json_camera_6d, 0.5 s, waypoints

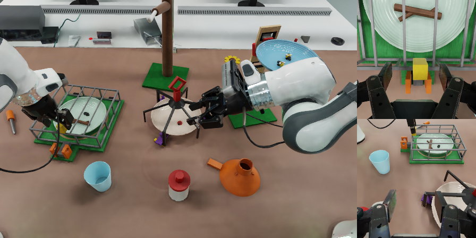R 40 -14 675, -84 27 47, 12 -75 65, 52. L -403 23 777, 0 52 86, 99 11 -7, 67. Camera 728, 3 -65 -76
{"right": {"position": [0.040, -0.014, 0.675], "rotation": [-0.529, -0.603, -0.597, 0.122, -0.750, 0.650], "gripper": 0.052}, "left": {"position": [-0.403, 0.023, 0.777], "rotation": [0.129, -0.850, 0.511, 0.992, 0.109, -0.069], "gripper": 0.067}}

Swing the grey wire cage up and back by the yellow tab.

{"right": {"position": [0.044, -0.010, 0.679], "rotation": [-0.549, -0.596, -0.586, 0.138, -0.756, 0.640], "gripper": 0.052}, "left": {"position": [-0.399, 0.027, 0.781], "rotation": [0.139, -0.862, 0.488, 0.990, 0.124, -0.063], "gripper": 0.067}}
